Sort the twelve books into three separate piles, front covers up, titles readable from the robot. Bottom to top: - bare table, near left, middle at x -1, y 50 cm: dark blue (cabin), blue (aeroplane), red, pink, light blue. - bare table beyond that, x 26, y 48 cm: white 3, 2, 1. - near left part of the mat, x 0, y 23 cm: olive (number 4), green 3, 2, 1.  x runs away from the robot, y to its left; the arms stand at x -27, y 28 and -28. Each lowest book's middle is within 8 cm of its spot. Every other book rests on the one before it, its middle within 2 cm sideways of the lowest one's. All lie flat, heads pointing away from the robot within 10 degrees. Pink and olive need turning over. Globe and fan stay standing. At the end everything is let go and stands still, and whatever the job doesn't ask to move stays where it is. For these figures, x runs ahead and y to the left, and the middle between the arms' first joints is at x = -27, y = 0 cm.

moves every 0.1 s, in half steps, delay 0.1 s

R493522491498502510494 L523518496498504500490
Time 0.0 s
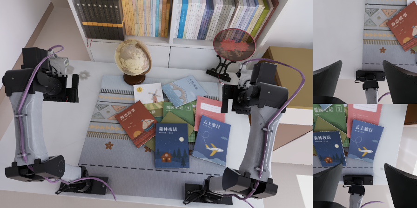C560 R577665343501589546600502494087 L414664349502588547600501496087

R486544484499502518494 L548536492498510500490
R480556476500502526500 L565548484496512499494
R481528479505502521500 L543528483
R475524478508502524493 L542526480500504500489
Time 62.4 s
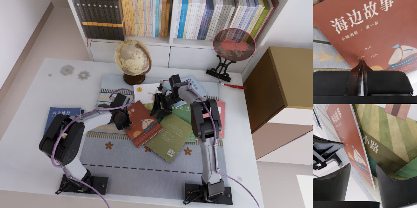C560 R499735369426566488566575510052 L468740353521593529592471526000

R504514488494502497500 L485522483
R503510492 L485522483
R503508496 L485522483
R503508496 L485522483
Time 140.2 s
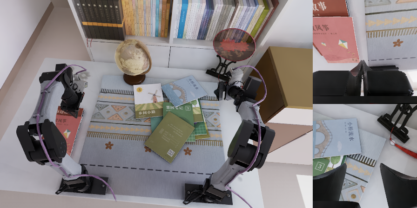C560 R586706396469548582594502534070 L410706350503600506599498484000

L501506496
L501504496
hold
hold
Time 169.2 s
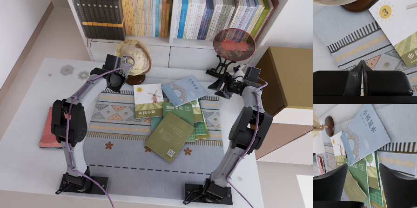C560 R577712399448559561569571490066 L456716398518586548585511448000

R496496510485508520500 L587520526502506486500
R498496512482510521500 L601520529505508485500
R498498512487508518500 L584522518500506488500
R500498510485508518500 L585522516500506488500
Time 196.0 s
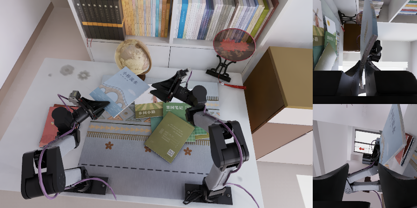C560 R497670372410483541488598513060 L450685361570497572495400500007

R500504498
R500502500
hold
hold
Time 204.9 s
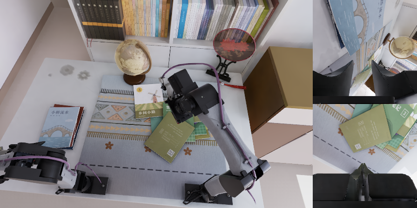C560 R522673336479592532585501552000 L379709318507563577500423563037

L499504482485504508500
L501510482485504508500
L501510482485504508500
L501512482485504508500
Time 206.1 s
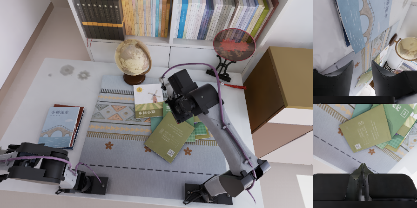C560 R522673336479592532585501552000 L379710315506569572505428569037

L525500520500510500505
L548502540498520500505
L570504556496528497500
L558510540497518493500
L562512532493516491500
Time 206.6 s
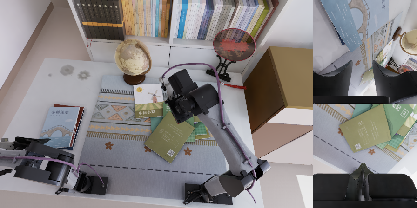C560 R522673336479592532585501552000 L386709322513570570517429568042

L571514534493520491500
L589514541493526491500
L563514526493516491500
L565514521493514491500
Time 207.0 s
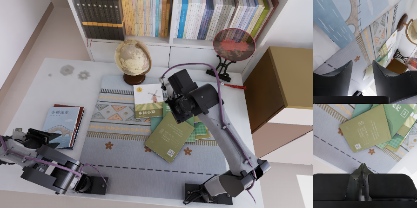C560 R522673336479592532585501552000 L397709327523571566527430566042

L576516521491518492500
L593516523491526492500
L567514513491516490500
L568516507491514490505
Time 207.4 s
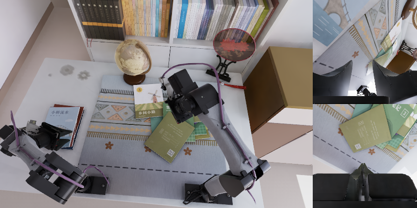C560 R522673336479592532585501552000 L408709331530572562536431563042

L578518505489518492505
L596516508491524494500
L568514503491514492500
R504524513500504500500 L569516497489512492500
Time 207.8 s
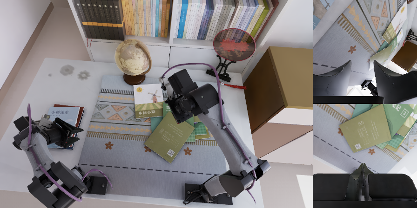C560 R522673336479592532585501552000 L420709332538573557546432557046

R508548528498508500500 L578520495487514492500
R515572535496512497500 L594518493489520494500
R519562519492510497500 L566518493489510494500
R519564519492510497500 L565518488487508494500
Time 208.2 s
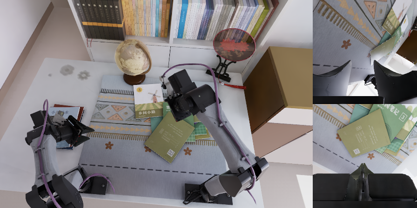C560 R523680341480592534587501549000 L432709332544573551553432551046

R518568527494512497500 L573522486487510494500
R523582532490514496500 L590520482489514494500
R521566520490510496500 L563520486487506494500
R523570520490510496500 L561522484485502493506
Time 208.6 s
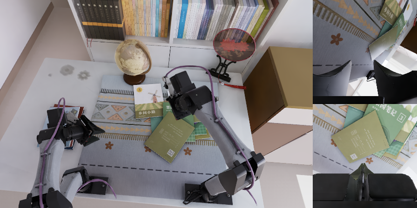C560 R525688347482592534590501544000 L444709331550573546558432545046

R522574526492510497500 L569524485487504494506
R527586531490512496500 L584524481487506494500
R532594530489512494500 L584524481487500494500
R532592528488512496500 L584526481487496494500
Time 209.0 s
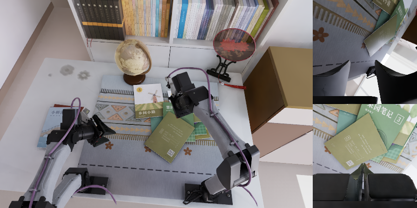C560 R528699354485593534593501538000 L457710330556571543560430538052

R532588526490512496500 L582528483487492496500
R534588526490512496500 L580528483487486494500
R537590524488512496500 L576532484487482496500
R537590522488512496500 L573534486487480496500
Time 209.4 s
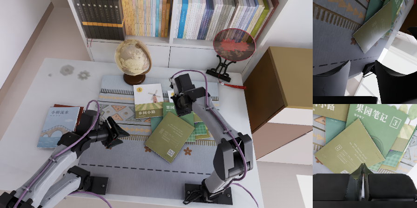C560 R532710361488593534595501531000 L473709327561567541558426534052

R529568509490508496500 L546534493488480500500
R519544495492504499500 L544536489488478500506
R512524490 L553538484492478499506
R508520489 L562534480494478497500
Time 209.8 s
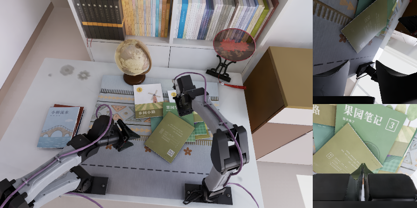C560 R534716364489594533596501528000 L484709324563564543554423535057

R508520487 L540536488492476501500
R508518487 L528538490494476501500
R506514491 L522536487496478501500
R503506494 L521534483496480501500
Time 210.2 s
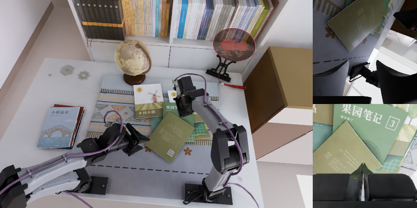C560 R535718362490595531596501528000 L493709321563561547549421538057

L514534486497482504500
L512532490497482504500
L507534493497484504500
L505532493497486504500
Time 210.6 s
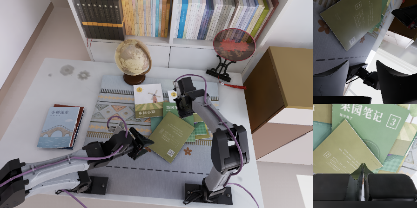C560 R535719362490595530596502528000 L497710319562560550546420539057

L503532492497488504500
L504532490497490504500
L506532491497490504500
L499532492497492506500
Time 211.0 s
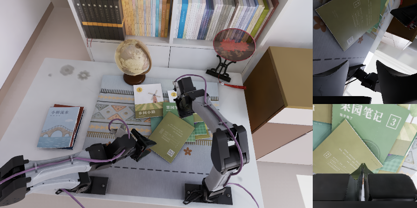C560 R535719362490595530596502528000 L500710318561559552543419540057

L495532495497494506500
L492528497499494506500
L493528495499496506500
L493530495497496506500
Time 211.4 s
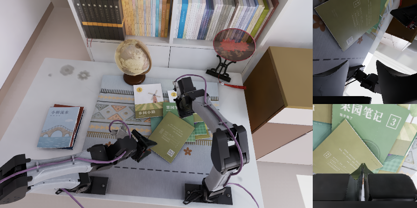C560 R535719362490595530596502528000 L500710318561559554543419541057

L493530495497496506500
L495526495497496506500
L496514497
L498504500
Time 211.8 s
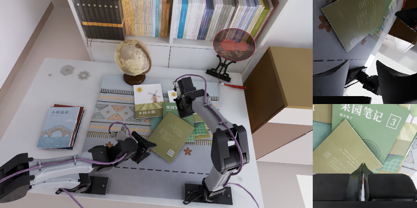C560 R535719362490595530596502528000 L499714317558561554544421542057

hold
hold
hold
hold
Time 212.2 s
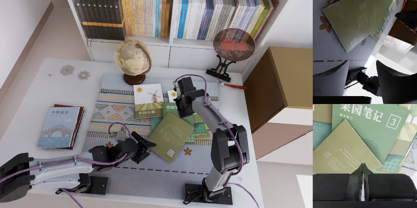C560 R535719362490595530596502528000 L499714317558561554544421542057

R502518500 L504530503502502498500
R502536500500500498500 L505560507
R505548495 L501586508502502502500
R505550495 L503586509499502506500
R505552495495500495500 L506572513499502508500
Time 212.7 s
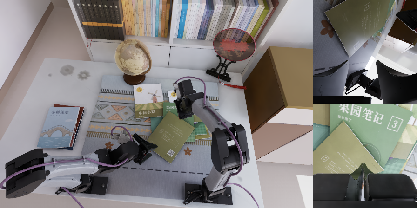C560 R535724362489594533596502528000 L501724318560557555540418541057

R505550495495500495500 L506558515499502508500
R503546494493500495500 L504542513499502506500
R503548492490500496500 L502532511
R503546494492500497500 L503524509
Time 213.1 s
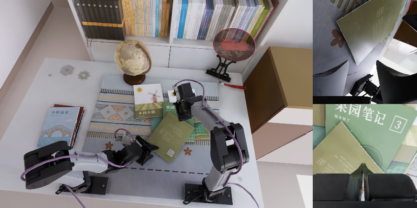C560 R535728363489594533596502528000 L503732320559559555542419541057

R503546494492500497500 L501522508
R503544492493500495500 L501520506
R503540494493500495500 L499516506
R503540492493500495500 L501516506
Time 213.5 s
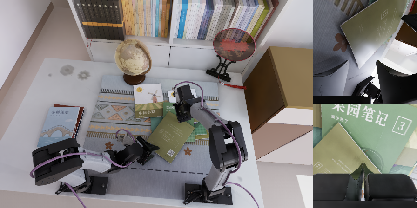C560 R535732363489594533596502528000 L503735321558559555543420541057

R501540492492500497500 L503514509
R502540490492500497500 L503516509
R502536488492500497500 L501514508
R502532488490500496500 L497514506497504506500
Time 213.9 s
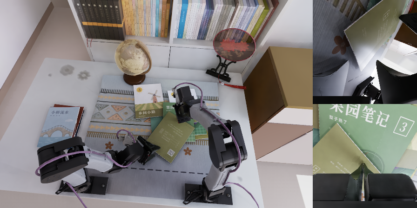C560 R535734363489593534596502528000 L505735322560558556541418541057

R502530488491500494500 L495514503497504506500
R502530488491500494500 L495514503497504506500
R502530488491500494500 L495514503497502506500
R502530488490500496500 L495514503499502508500
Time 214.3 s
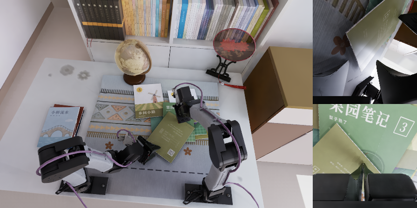C560 R535734363489593534596501528000 L505735322560558555541419541057

R502528488490500496500 L495514503499502508500
R502528488490500496500 L495514503499502506500
R502528488490500496500 L495514503499502506500
R502526488490500496500 L495514503499502508500
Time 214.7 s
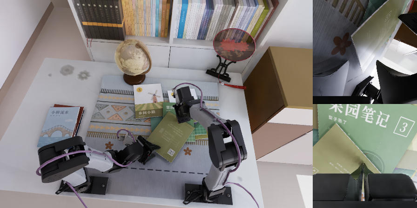C560 R535734363489593534596501528000 L505735322560558555540418542057

R502526488490500496500 L496514501499502508500
R502526488492500497500 L495512503501502506500
R502526488492500497500 L495510503501502506500
R502526488490500496500 L494512501499502508500
R502526488490500496500 L494512501499502508500
R500526486492500497500 L502508511
R498526486492500497500 L510508516
R499526484490500496500 L522506528
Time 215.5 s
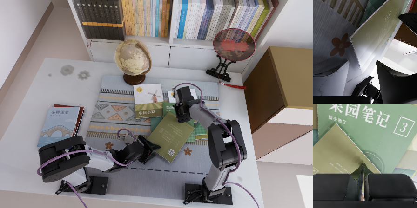C560 R535734363489593534596501528000 L506735323560558554541419542057

R501526484490502496500 L529506533
R501526484492502497500 L520496526506502499500
R501526484492502497500 L512488516511502492500
R501526482490502496500 L503480507516500486491
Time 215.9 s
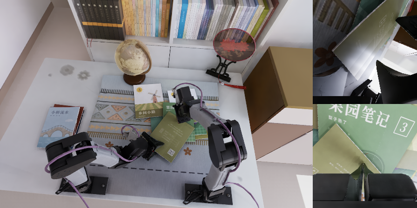C560 R535734363489593534596501528000 L510735327561557555540418540057

R501526482490502496500 L497474504519498481491
R501526484490502496500 L495474503520498479479
R501526482490502496500 L499472506522496477483
R501526482490502496500 L503476509522496477473
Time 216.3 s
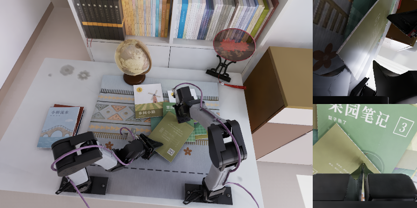C560 R535734363489593534596501528000 L509733326567545559531411532034

R499526482490500496500 L506476511522494477482
R501524482490500496500 L506482511517494483474
R501520484490500496500 L504486511512494486483
R502510486490502496500 L504482511508494489489
